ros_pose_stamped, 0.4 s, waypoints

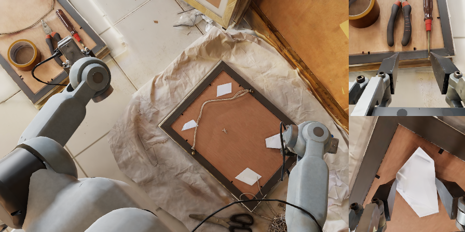R 494 -101 28, 10 5 -99, -85 -52 -11, 49. L 220 539 161, 9 56 -82, 99 -17 0, 39. Camera 137 47 1329, 13 13 -98, 69 -72 0
right_pose: {position: {x: 0.4943, y: -0.1005, z: 0.0277}, orientation: {x: -0.872, y: 0.486, z: -0.029, w: 0.047}}
right_gripper: {position: 0.0493}
left_pose: {position: {x: 0.2200, y: 0.5391, z: 0.1610}, orientation: {x: -0.729, y: -0.616, z: -0.228, w: 0.193}}
left_gripper: {position: 0.0387}

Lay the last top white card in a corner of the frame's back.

right_pose: {position: {x: 0.4958, y: -0.1026, z: 0.0283}, orientation: {x: -0.873, y: 0.485, z: -0.032, w: 0.046}}
right_gripper: {position: 0.0352}
left_pose: {position: {x: 0.2208, y: 0.5392, z: 0.1614}, orientation: {x: -0.727, y: -0.616, z: -0.231, w: 0.194}}
left_gripper: {position: 0.0400}
